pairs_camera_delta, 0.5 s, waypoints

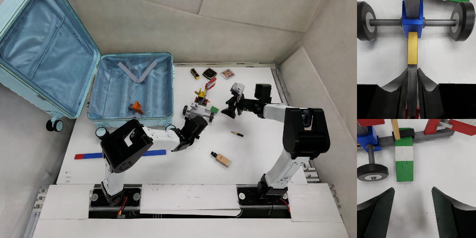R 240 -61 948, -78 -17 60, 49 -76 42, 59. L 78 36 933, 27 -41 87, 95 28 -16, 14. Camera 850, -1 -51 -86

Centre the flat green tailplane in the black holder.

R: position x=+0 y=+20 z=+9 rotation rx=-4.7 ry=-1.9 rz=+0.7 grip=-1 | L: rotation rx=+0.0 ry=+0.0 rz=+0.1 grip=-14
